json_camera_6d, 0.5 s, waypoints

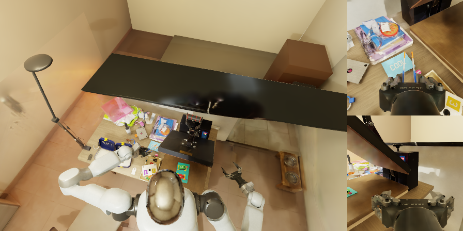R 409 374 1283, -40 -59 71, 91 -32 25, 102. L -204 301 1429, 47 12 88, 63 65 -42, 35. Camera 1455, 1 -56 -83
{"right": {"position": [0.409, 0.374, 1.283], "rotation": [-0.084, -0.743, -0.664, 0.914, -0.323, 0.246], "gripper": 0.102}, "left": {"position": [-0.204, 0.301, 1.429], "rotation": [0.622, -0.748, -0.231, 0.629, 0.654, -0.420], "gripper": 0.035}}

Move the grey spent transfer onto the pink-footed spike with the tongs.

{"right": {"position": [0.409, 0.374, 1.283], "rotation": [-0.084, -0.743, -0.664, 0.914, -0.323, 0.246], "gripper": 0.102}, "left": {"position": [-0.234, 0.294, 1.465], "rotation": [0.563, -0.809, -0.167, 0.729, 0.581, -0.362], "gripper": 0.030}}
